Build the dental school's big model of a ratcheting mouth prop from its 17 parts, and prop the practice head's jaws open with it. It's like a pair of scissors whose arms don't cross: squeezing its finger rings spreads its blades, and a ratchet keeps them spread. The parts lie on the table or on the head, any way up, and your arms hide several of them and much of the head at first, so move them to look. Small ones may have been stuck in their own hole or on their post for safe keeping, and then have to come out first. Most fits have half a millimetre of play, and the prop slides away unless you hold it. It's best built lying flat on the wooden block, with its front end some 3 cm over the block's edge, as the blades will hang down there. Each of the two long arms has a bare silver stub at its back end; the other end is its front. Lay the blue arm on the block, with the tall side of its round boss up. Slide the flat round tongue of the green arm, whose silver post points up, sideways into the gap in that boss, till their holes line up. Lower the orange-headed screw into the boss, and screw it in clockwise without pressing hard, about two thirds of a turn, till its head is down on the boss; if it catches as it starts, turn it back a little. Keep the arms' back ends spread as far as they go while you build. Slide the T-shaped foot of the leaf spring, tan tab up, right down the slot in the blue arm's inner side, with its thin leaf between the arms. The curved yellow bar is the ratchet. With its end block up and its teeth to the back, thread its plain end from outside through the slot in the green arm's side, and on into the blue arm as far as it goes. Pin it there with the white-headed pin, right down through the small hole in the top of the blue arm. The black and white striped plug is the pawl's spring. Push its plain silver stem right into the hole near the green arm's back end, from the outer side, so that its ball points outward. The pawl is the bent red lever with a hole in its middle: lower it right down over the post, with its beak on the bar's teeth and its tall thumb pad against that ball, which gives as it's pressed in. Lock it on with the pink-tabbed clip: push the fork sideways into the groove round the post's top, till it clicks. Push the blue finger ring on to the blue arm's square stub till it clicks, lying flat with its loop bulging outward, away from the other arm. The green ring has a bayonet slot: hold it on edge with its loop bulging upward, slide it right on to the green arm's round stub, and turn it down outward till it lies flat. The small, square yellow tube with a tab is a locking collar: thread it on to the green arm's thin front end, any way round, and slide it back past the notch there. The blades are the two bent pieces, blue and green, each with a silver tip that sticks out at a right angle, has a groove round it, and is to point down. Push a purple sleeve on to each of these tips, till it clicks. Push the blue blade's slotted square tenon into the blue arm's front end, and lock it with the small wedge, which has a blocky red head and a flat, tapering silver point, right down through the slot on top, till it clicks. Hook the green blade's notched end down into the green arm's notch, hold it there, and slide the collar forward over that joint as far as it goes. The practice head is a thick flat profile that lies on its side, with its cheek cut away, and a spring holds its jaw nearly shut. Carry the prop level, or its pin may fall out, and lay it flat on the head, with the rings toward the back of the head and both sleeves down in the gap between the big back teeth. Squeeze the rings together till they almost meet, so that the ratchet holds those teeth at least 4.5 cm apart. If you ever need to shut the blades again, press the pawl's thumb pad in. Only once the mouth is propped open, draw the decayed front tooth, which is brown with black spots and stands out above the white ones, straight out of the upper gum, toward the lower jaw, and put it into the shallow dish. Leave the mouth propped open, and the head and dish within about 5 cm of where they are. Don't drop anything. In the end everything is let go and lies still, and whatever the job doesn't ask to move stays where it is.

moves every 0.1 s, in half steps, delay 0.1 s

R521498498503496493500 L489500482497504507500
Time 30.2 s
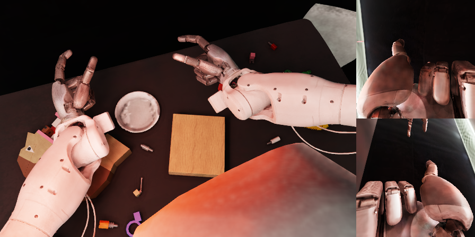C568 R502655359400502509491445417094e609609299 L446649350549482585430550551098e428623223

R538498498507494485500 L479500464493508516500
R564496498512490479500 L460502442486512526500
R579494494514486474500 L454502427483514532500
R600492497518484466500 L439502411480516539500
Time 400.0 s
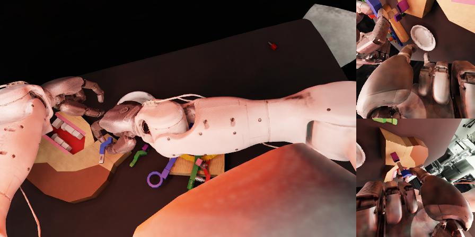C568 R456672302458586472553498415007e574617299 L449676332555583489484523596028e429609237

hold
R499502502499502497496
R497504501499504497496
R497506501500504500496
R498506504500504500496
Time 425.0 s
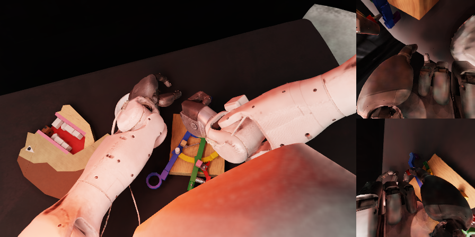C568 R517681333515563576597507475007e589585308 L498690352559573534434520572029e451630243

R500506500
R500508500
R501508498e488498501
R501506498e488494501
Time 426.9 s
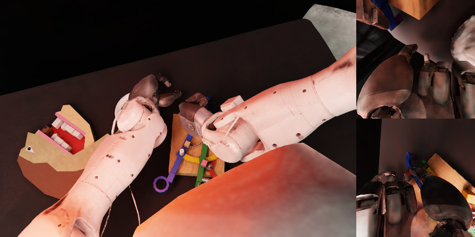C568 R517684334517563576597503476007e585585309 L498690352559573534434520572029e451630243

R503506497
R503506497
R503504497
R503504497
R503504497
R503504497
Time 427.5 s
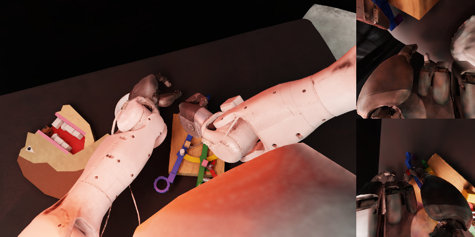C568 R517684334517563576597503476007e585585309 L498690352559573534434520572029e451630243

R503504497
R503504497
R503504497
R503504497
R503504497498500499514
R503504497498500499512
R503504497499500497508
hold
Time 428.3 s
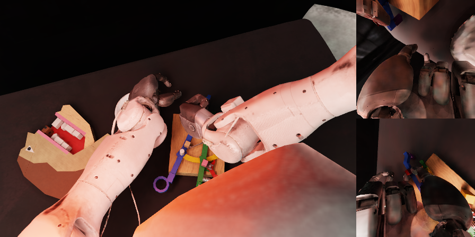C568 R517685333518564575597502476014e585585309 L498690352559573534434520572029e451630243

hold
hold
R499486502
R499474502
R499478502
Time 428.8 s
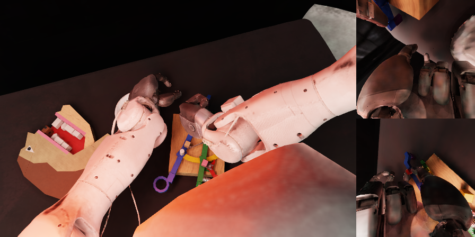C568 R517682333518564575597501476014e585584309 L498690352559573534434520572029e451630243

R499480502
R499474502
R499474502
R500486500
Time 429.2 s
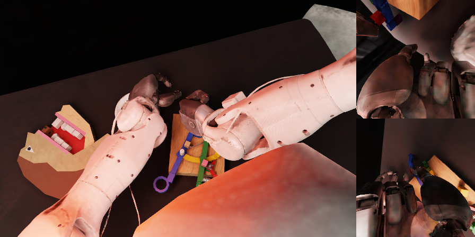C568 R517678333518564575597501476014e587581308 L498690352559573534434520572029e451630243

R500496500
hold
hold
L498478495500504504505
L496456489500508509505
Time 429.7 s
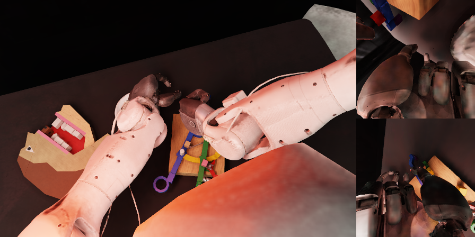C568 R517678333518564575597501476014e587580308 L498688352559574533435519573030e449628243

L490434484501512513500
L489420480501516516500
L485400476503518521500
L485388471502520525500
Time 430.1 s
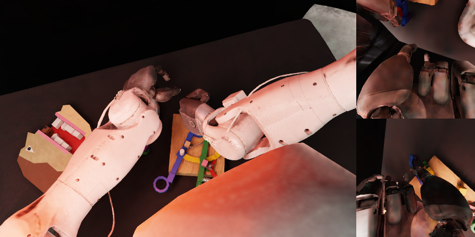C568 R517678333518564575597501476014e587580308 L496671348553580528442511581032e439620241

L482390463503526532500e443414494
L480396456504532539500e447408491
L477416454503534541500
L478438453504534539500
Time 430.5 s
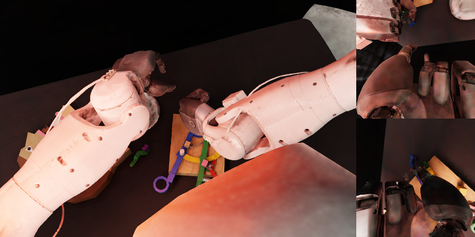C568 R517677333518564575597501476014e587580308 L493649338535592519461495592032e429605239

L478470453504534539500
L479494453503534541500
L481506450503536541500
L479508449503536541500
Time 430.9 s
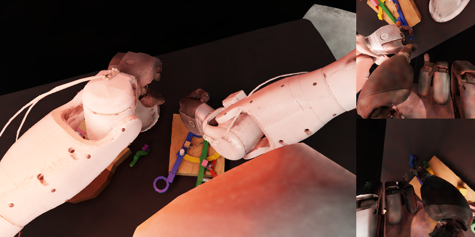C568 R517677333518564575597501476014e587580308 L488646326507598516494484599032e423594234

L478510451503536541500
L480510452505536542500
L481510450503534541500
L481510450503534541500
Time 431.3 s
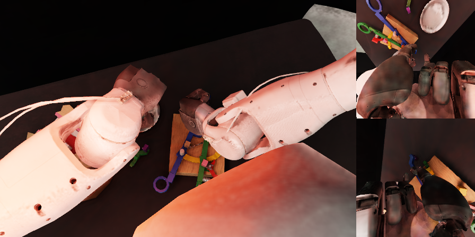C568 R517677333518564575597501476014e587580308 L484648317484597520522484596032e421589230

L481512459504530535500
L484514467503524528500
L489532475500516520500
L492550483501512513500
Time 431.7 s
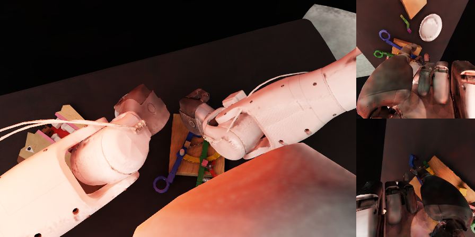C568 R517677333518564575597501476014e587580308 L481652310468591526543489590032e420586228

L498576486501510512500
L498596486500508509500
L499598487499508508500
L499594488500508509500e520512533
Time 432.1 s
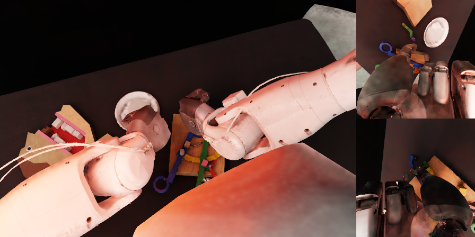C568 R517677333518564575597501476014e587580308 L480671307463588529549492587032e421590231

L500574491501506507500e520502533
L498554495500506504500
L499528497
L501506498
